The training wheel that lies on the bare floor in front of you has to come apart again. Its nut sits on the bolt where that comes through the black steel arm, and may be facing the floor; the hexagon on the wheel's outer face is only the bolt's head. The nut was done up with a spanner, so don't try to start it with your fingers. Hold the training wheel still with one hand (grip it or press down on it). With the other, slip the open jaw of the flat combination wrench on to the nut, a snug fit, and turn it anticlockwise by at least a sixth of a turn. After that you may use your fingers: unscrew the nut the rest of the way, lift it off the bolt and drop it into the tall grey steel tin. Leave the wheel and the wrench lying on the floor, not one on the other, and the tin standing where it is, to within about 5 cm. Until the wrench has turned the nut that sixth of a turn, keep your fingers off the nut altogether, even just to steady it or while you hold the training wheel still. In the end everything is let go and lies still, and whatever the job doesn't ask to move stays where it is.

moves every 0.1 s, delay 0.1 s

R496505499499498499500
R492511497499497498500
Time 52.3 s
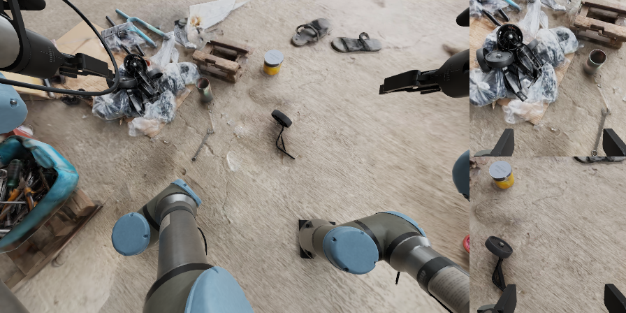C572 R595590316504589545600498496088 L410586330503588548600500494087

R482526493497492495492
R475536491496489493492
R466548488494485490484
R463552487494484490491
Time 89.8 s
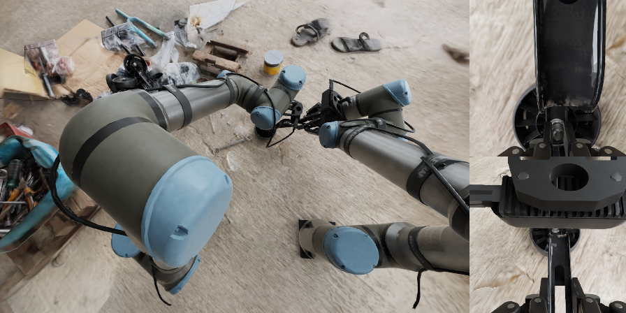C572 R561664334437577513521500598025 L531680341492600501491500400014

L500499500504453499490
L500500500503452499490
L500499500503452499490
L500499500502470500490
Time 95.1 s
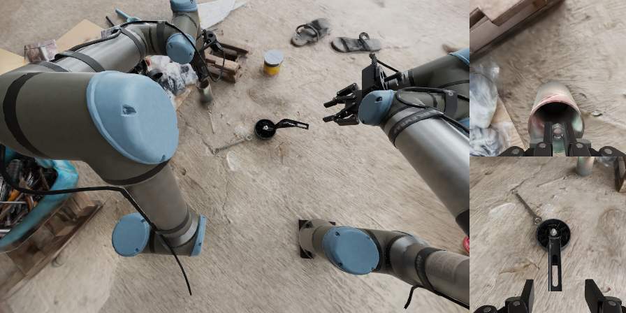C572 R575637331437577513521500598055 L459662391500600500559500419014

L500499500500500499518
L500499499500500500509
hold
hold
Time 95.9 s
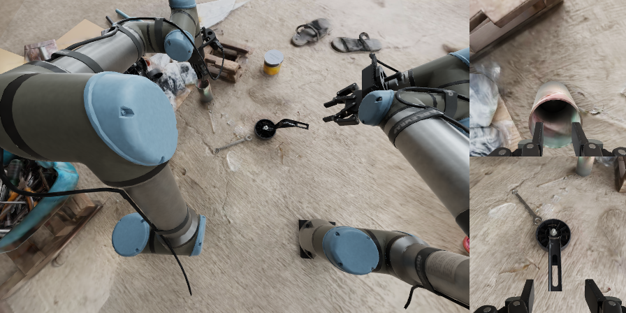C572 R575637331437577513521500598055 L458658390500600500559500419032

L475458483
L470459479
L471465479
L476471483
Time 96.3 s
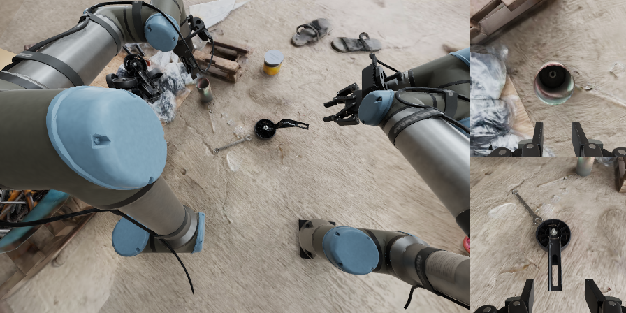C572 R575637331437577513521500598055 L449643384500600500559500419032

L485482489
L490488493
L496496497
L497497498
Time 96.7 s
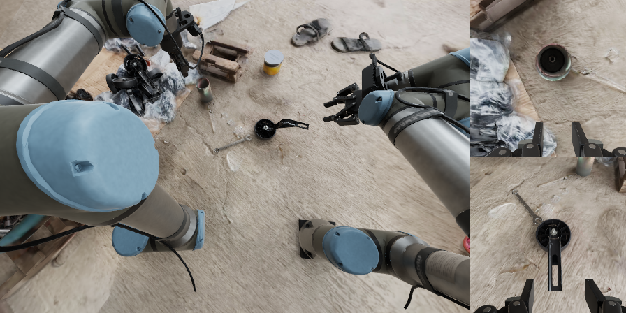C572 R575637331437577513521500598055 L444638381500600500559500419032

hold
hold
hold
hold
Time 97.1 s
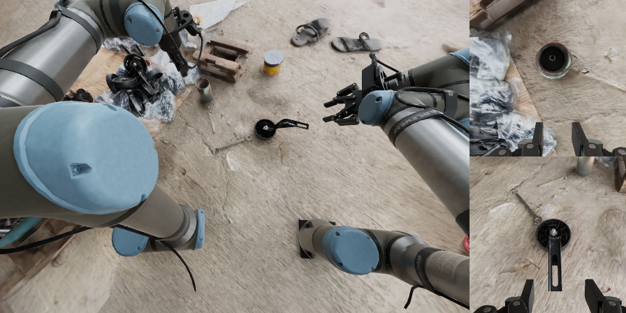C572 R575637331437577513521500598055 L444638380500600500559500419032

hold
hold
hold
hold
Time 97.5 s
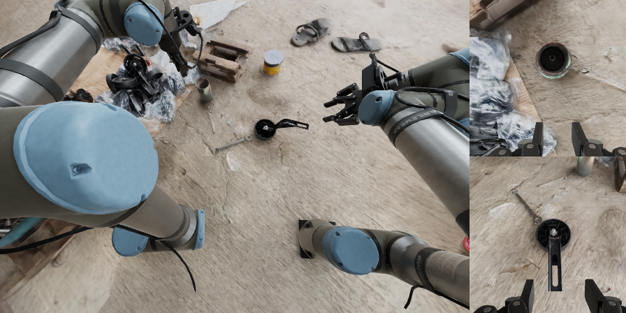C572 R575637331437577513521500598055 L444638380500600500559500419032

hold
hold
hold
hold
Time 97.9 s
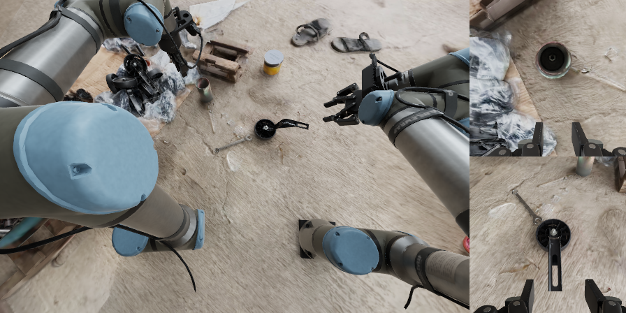C572 R575637331437577513521500598055 L444638380500600500559500419032

done
